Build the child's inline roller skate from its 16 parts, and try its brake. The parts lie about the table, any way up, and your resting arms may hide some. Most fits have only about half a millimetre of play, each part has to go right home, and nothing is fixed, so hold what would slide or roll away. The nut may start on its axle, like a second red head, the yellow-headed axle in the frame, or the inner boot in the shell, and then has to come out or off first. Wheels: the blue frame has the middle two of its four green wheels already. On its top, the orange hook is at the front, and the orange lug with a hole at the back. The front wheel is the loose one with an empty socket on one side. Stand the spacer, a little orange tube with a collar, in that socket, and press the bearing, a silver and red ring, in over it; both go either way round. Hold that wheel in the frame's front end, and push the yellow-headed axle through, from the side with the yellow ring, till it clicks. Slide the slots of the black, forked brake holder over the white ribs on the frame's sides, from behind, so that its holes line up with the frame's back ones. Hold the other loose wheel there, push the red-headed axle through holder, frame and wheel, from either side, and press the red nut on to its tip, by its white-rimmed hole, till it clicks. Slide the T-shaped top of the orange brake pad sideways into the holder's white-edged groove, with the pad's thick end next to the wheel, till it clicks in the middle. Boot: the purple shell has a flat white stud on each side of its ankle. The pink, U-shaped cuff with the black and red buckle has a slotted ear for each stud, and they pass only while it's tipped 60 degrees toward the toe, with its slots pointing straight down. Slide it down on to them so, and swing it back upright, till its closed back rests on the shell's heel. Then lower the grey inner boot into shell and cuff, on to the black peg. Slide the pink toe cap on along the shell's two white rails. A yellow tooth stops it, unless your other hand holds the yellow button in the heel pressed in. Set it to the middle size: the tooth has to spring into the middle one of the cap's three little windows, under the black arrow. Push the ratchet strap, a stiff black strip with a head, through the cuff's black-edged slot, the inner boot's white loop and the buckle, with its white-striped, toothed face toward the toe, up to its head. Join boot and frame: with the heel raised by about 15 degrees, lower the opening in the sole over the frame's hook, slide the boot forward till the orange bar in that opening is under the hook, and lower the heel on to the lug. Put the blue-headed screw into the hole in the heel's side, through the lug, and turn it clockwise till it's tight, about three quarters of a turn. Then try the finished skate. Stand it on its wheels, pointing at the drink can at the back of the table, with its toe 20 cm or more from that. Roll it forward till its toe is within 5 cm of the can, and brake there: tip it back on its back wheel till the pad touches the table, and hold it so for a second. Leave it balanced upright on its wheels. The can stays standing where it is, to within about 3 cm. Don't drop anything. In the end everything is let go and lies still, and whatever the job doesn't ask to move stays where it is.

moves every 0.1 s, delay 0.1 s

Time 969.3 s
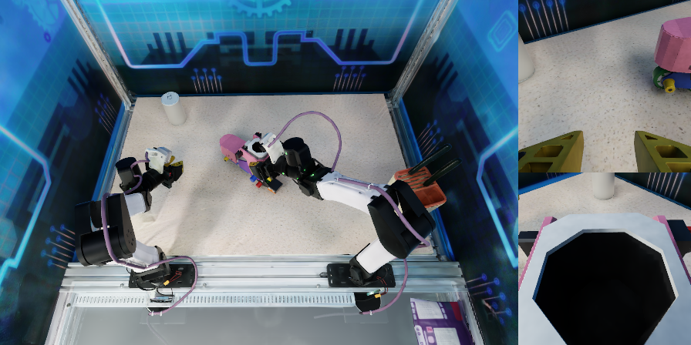C561 R498704378431545557564500577073 L430716382548535580586502448033

R499502502
R499502502
R499502502
R499502502
R499501502
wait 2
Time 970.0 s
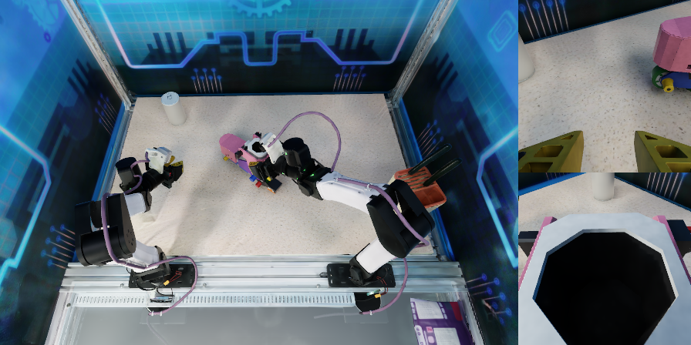C561 R498704378431544557564500577073 L430716382548535580586502448033

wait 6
R499502501499500499490
R499504502498500498490
R498504503497499497490
R498505503497499497490
R498505503497499497490
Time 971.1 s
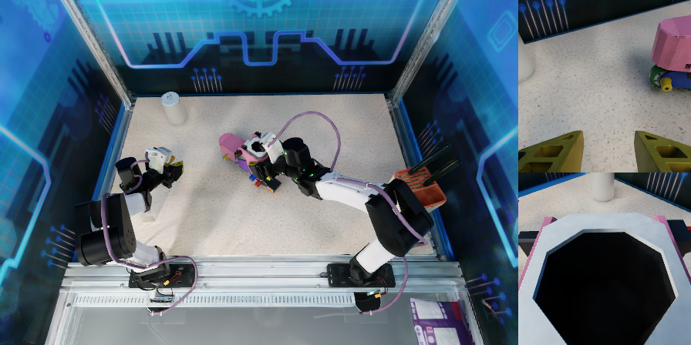C561 R497704379431544558564500577073 L430716382548535580586502448033

R500505501497500497490
R500505500497500497490
R501505500497500497490
R496505505497500497490
R491505509497500497490
R485504513497500497490
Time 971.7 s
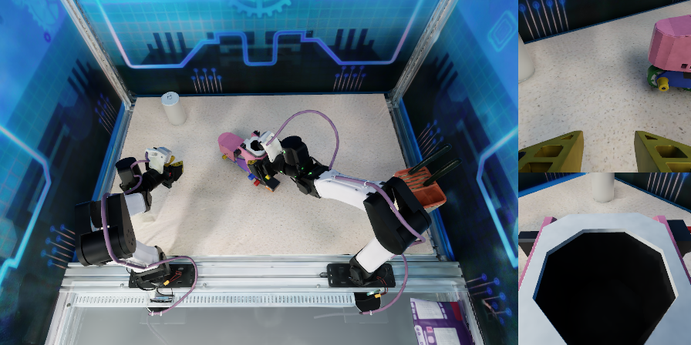C561 R496704381431544557564500577073 L430716382548535580586502448033

R482505514497500497490
R480504516497500497490
R478504518498500497490
R477504518498501497490
R477504519498501498490
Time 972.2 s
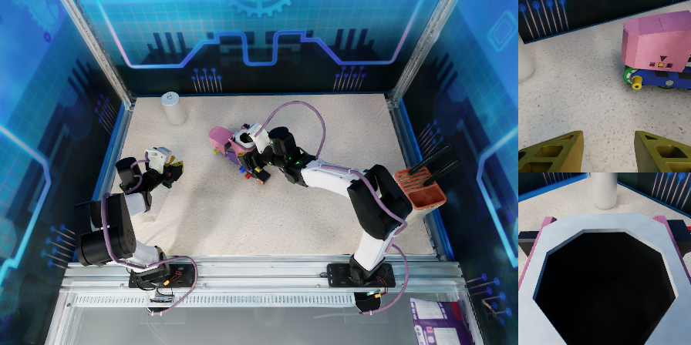C561 R486704389430544556562500578073 L430716382548535580586502448033

R477504519497501497490
R477504519497501497490
R477504519497501497490
R478504519497502498490
R478503519497502498490
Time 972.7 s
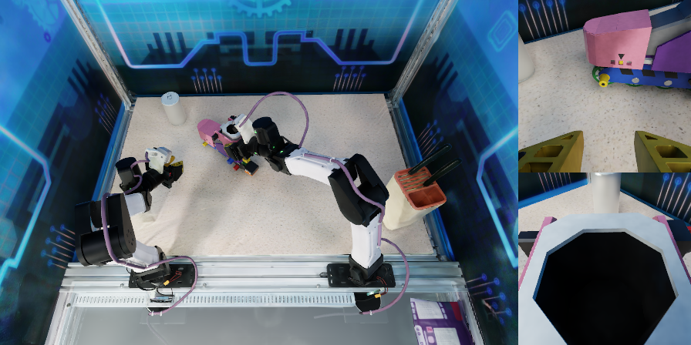C561 R476704397430544556562499579073 L430716382548535580586502448033

R478503519497502497490
R478503519497502497490
R479503519497502497490
R481503517497502497490
R483503515497502497490
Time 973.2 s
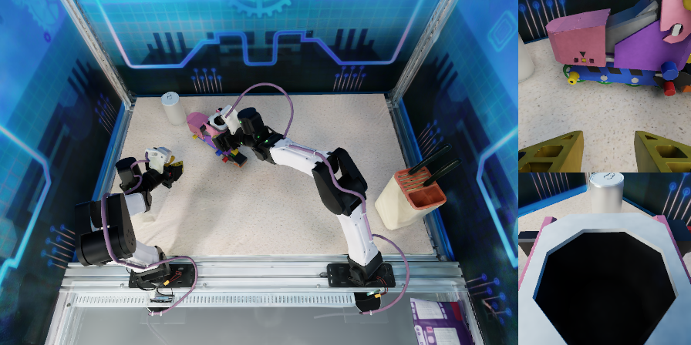C561 R464704406429544555561500579073 L430716382548535580586502448033

R491503510497502497490
R493503508497502497490
R494503507497502498490
R495503506497502498490
R495504505498502498490
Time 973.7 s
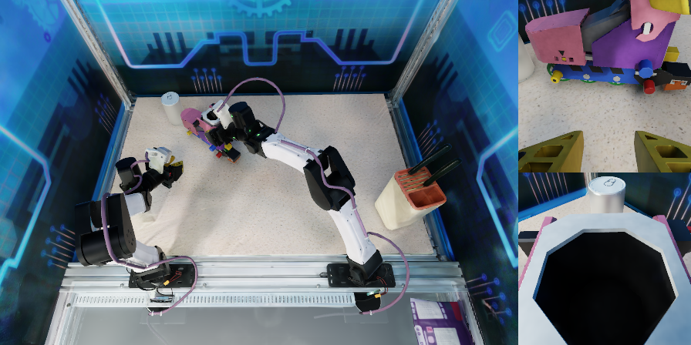C561 R459704410429545555561500579073 L430716382548535580586502448033

R497503505498502497490
R496503505498502497490
R498504504498502497490
R498504504498502497490
R498503504497502497490
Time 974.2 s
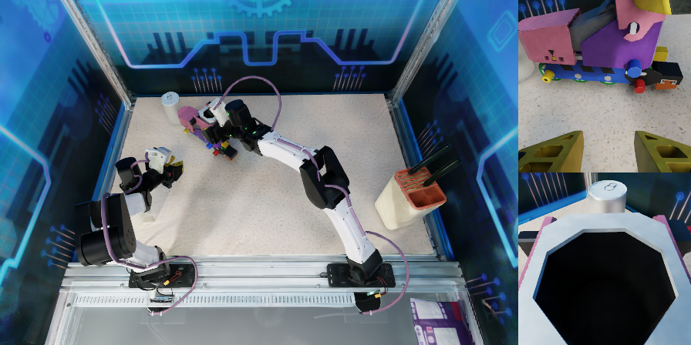C561 R457704412429544555561500579073 L430716382548535580586502448033

R497504505497503497490
R499504503497503497490
R502504501498502497490
R504504499498502498490
R504504500498502498490
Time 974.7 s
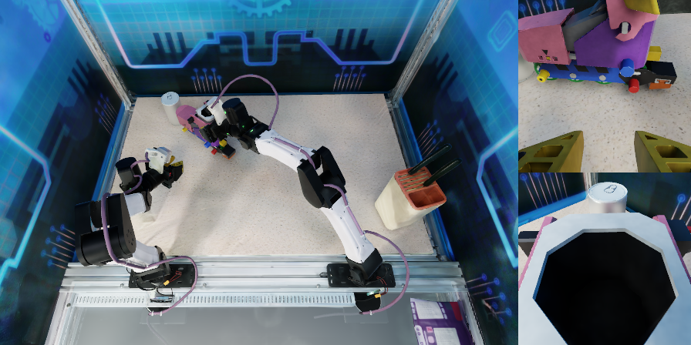C561 R455704414429545555561500579073 L430716382548535580586502448033

R504504499498502498490
R504504499498502498490
R504504499498502498490
R504504499498502498490
R504504499498502498490
R504504499498501498490
R504503499498501498490
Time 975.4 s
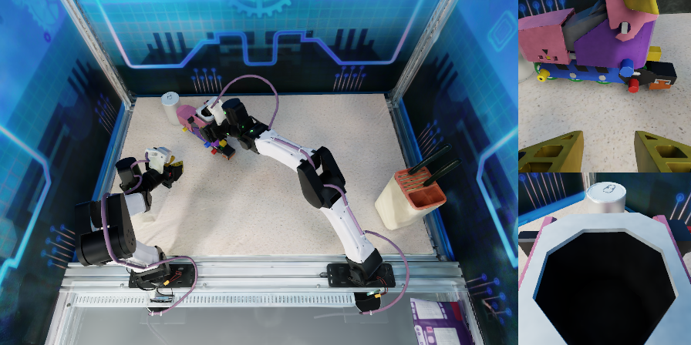C561 R455704414430545556562500578073 L430716382548535580586502448033

R503504499498501498490
R503504498498501498490
R503503498497500497490
R504504498497500496490
R504504497496500495490
R503504496495500495490
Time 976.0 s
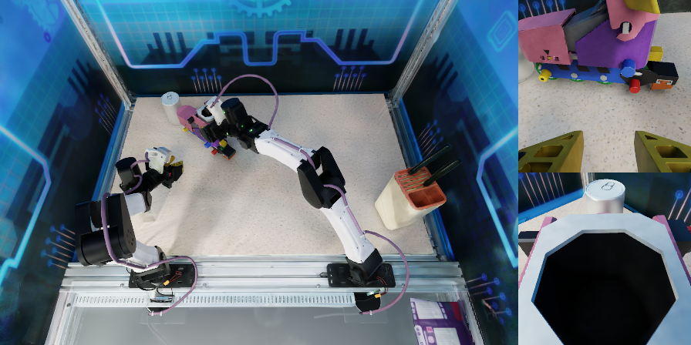C561 R455704414431547556563500578073 L430716382548535580586502448033

R508504491496499496490
R513504487497499497490
R520505480
R525504475
R528505474
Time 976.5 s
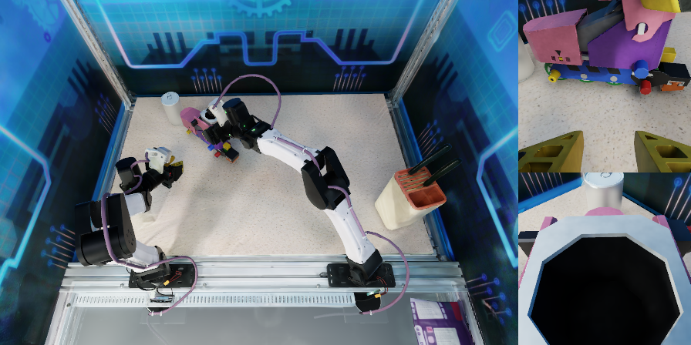C561 R459704410434551555564500577073 L430716382548535580586501448033

R528505474
R529505474
R529505474
R529505474
R530505475500497501490
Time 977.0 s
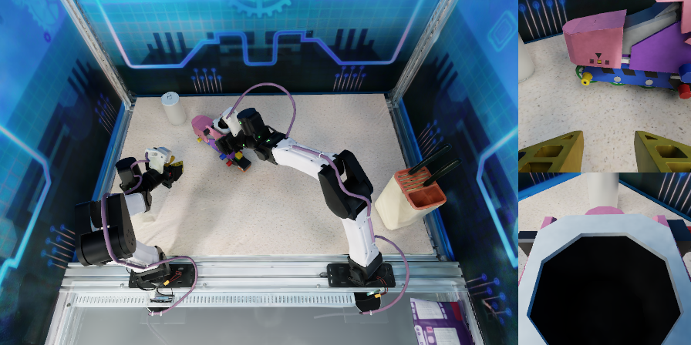C561 R471704400435552555564500576073 L430716382548535580586501448033

R530505474500497501490
R530506474500497500490
R530505474501497500490
R531505474501496500490
R529505476501496501490
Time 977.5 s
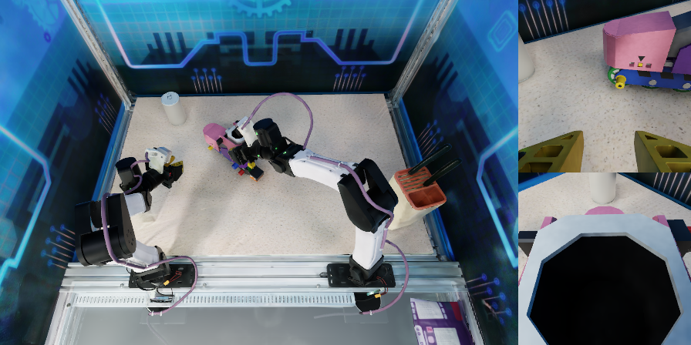C561 R483704390435552555565500576073 L430716382548535580586501448033

R526505479500497501490
R519505484501497501490
R516505486501497500490
R514505488501497500490
R513505489501497500490
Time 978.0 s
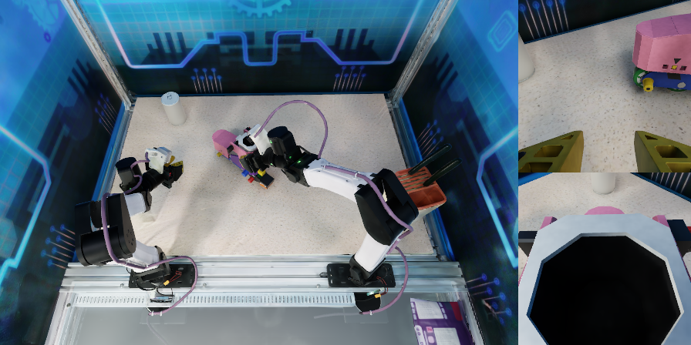C561 R491704383434552555564501577073 L430716382548535580586501448033

R511505491501497500490
R510505492501497500490
R510505492501497501490
R511505491
R511505491
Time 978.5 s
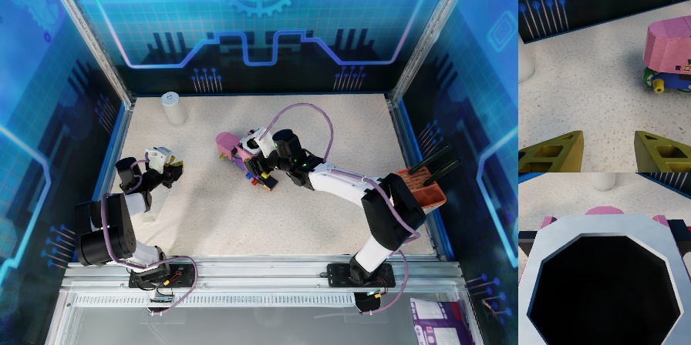C561 R494704381434552554564501577073 L430716382548535580586501448033

R508505493
R505505495
R503505497
R503505497
R503504497
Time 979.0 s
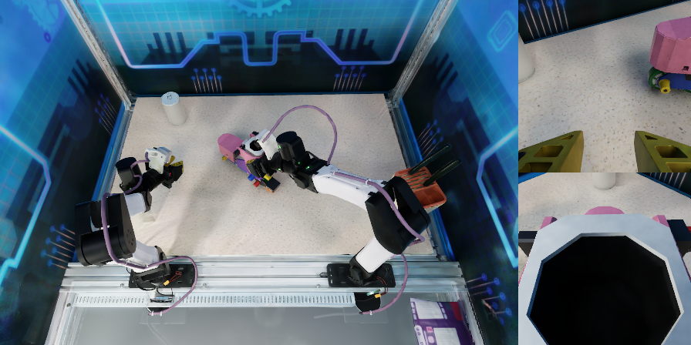C561 R496704380434551554564501577073 L430716382548535580586501448033

R501504497
R500504498
R500504499
R500504499
R501504499
